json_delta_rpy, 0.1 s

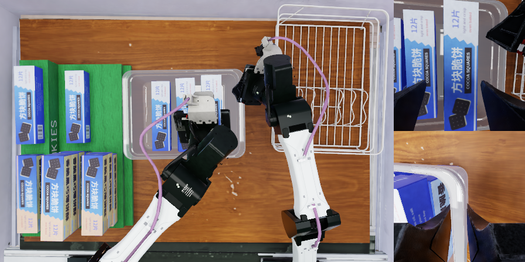R 559 -110 109, 43 39 -81, 3 -91 -42, 17. L 468 -18 184, 70 -8 -71, 3 -99 14, 75. Camera 452 8 971, -2 0 -100, 2 -100 0

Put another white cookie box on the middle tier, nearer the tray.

{"right": {"grip": 0.00}, "left": {"position": {"x": 0.0, "y": 0.6, "z": 0.7}, "rotation": {"roll": 0.0, "pitch": -0.1, "yaw": 0.1}, "grip": 0.88}}
